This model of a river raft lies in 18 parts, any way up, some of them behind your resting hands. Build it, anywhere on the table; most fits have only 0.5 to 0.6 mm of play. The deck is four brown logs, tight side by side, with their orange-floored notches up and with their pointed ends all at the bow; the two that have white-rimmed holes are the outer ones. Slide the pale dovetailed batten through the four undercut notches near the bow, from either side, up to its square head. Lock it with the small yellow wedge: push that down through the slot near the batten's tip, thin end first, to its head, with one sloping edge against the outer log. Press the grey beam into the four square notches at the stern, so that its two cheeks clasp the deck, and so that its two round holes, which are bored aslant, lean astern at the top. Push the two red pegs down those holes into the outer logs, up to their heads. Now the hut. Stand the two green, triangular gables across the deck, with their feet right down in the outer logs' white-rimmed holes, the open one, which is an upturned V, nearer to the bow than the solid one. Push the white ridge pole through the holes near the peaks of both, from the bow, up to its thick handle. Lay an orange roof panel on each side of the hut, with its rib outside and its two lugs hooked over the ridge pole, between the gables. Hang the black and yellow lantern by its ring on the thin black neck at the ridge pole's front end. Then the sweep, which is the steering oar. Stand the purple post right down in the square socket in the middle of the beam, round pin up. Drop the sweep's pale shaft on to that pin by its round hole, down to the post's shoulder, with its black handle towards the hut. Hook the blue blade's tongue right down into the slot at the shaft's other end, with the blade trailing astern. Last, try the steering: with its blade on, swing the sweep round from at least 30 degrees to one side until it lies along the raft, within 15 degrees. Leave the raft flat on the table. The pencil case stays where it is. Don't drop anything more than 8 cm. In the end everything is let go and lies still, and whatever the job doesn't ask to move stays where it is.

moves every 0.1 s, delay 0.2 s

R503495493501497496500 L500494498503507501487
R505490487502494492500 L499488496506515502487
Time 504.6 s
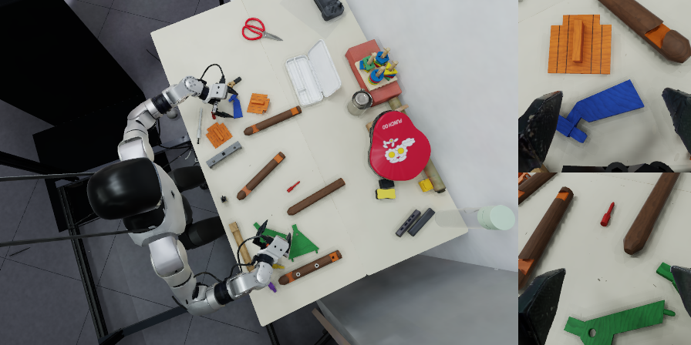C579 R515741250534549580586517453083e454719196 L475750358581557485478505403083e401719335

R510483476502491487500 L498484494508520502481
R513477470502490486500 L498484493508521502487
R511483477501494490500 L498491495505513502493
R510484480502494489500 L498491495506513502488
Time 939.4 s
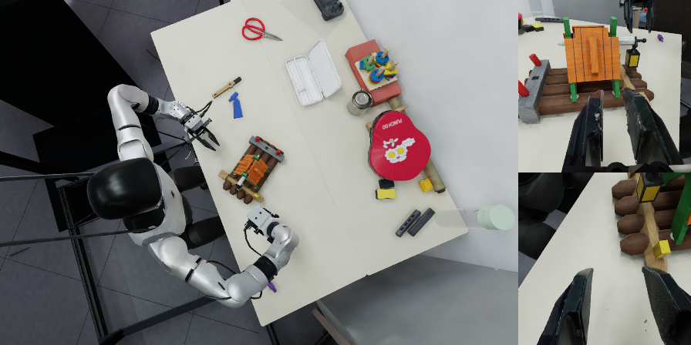C579 R492740258448575541563501578039e483686209 L462734316573513433433497426016e398696342

R508504460491501491500 L515494545506491505500
R508505460491501491500 L514494546507490506500
R508505458490501491500 L514493547507490506500
R508505459490501491500 L514493546507490506500
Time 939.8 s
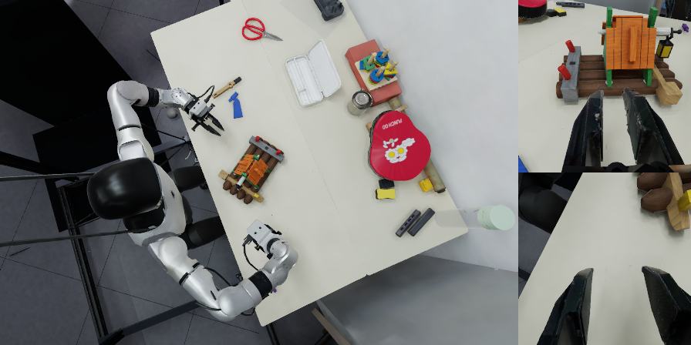C579 R495741245458584535566501575039e479682203 L466733329577523440439497421016e399693342

R508506458490502492500 L512493542507489506500
R508507456490502492500 L510494538508488506500
R509507456490502492500 L510493534508489506500
R509508455489503491500 L508492524506492503500
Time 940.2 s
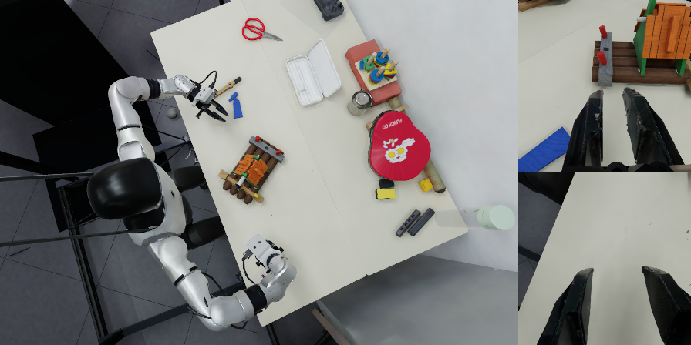C579 R499741231469591528568501573039e474680198 L470733341579534450447497415016e401691343

R509509455488503490500 L505493515504496501500
R508509456488503490500 L503494509503498499500
R507509460489503491500 L503493507503499498500
R505510465490503492500 L503493507503499497500
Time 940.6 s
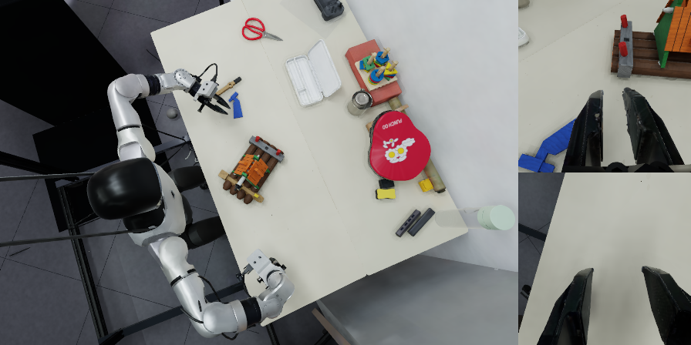C579 R503743218482596519571500571039e470679196 L471733346580539455452498412016e401689343

R504509470490503493500 L503493506502499497500
R503509474491502495500 L503494505502499498500
R501507481493502497500 L502496503
R500508483494502498500 L501498502
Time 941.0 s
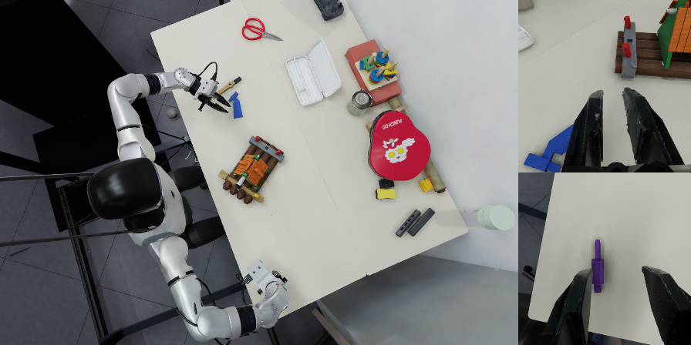C579 R506745209492599511573498569039e468678194 L471732347581539456453500412016e401689343

R499509484494502497500
R498510485493502497500
R499509486493502497500
R499509487494501498500
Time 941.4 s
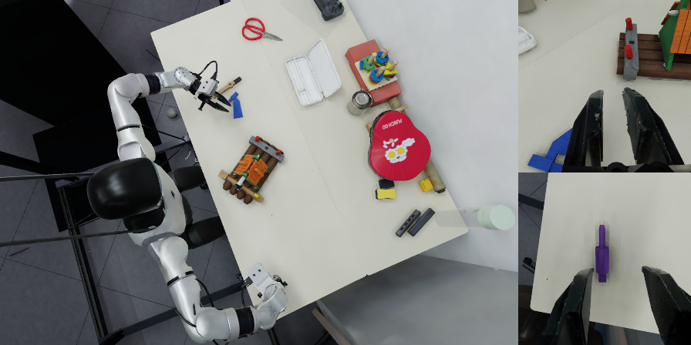C579 R507747206497600507574497568039e467677193 L472731347582539457453501412016e401689343

R499510486494501498500
R498508487495501499500
R498506489496501500500
R497504491497501500500
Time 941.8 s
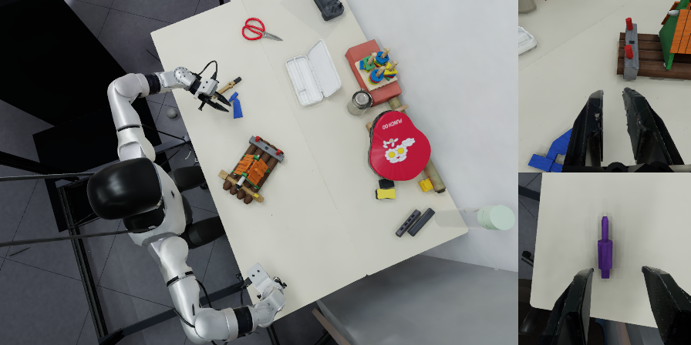C579 R507749204500600504574497567039e466677193 L472731347582539457453501412016e401689343

R497503491497501501500
R497503492497501501500
R497504493497501501500
R498503494
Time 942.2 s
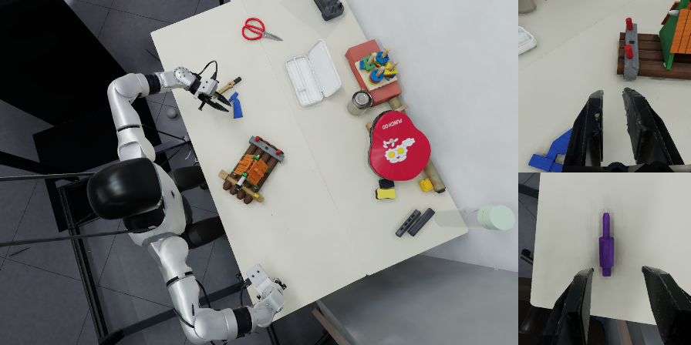C579 R507749203501600504574497567039e466677193 L472731347582539457453501412016e401689343

R499501497
hold
hold
hold
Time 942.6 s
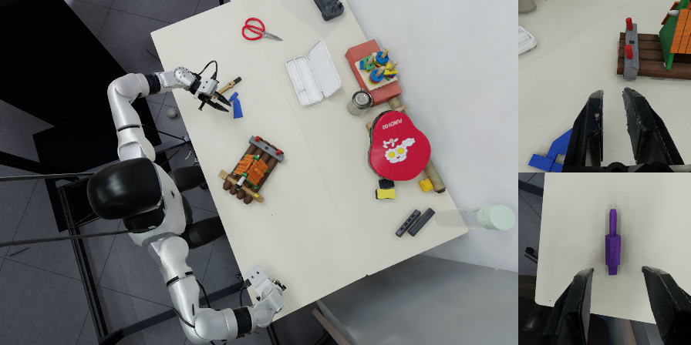C579 R507750202500600502575499567039e467678193 L472731347582539457453501412016e401689343

R500512500500500500496
R500523500
R500527499
R501523498
R502517498
R502513498
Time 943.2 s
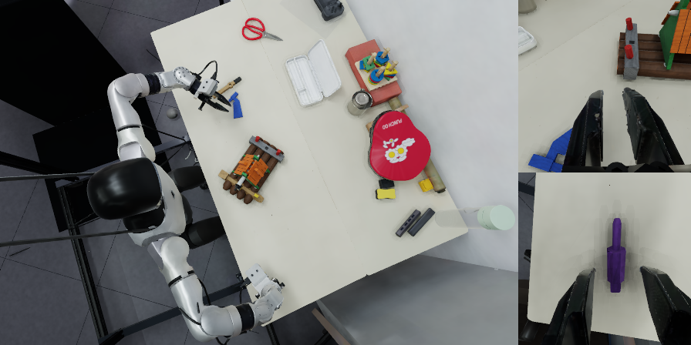C579 R506758202500600502574499567036e469680194 L472731347582539457453501412016e401689343

R502506498499501500471
R501502498499501500471
R500501499499500500483
R500500500500500500492
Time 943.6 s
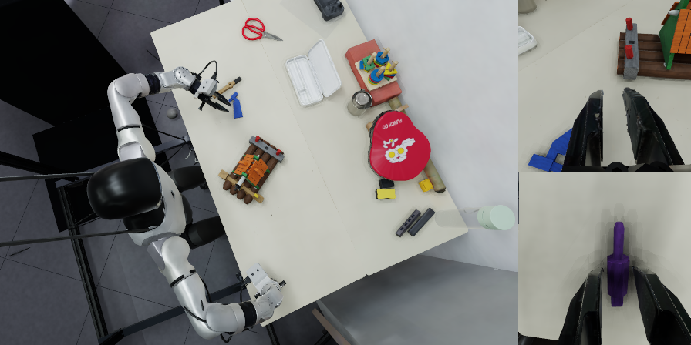C579 R507761202500600502575499566015e470682195 L472731347582539457453501412016e401689343

R500500500500500500492
R500500500500500500492
R500496500
R500492500
R500482500
R500474501
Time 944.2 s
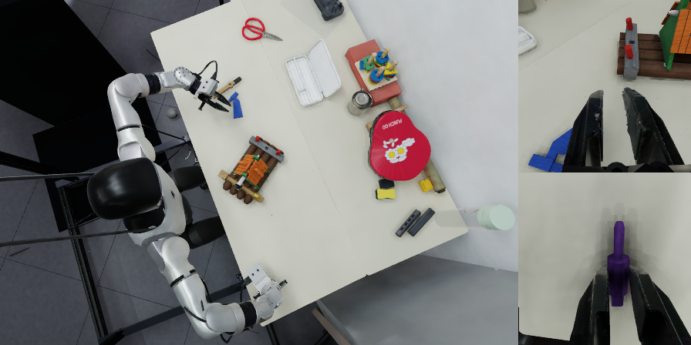C579 R507760202500600501575499566015e470681194 L472731347582539457453501412016e401689343

R501480502
R500491505
R500498505
R501498505
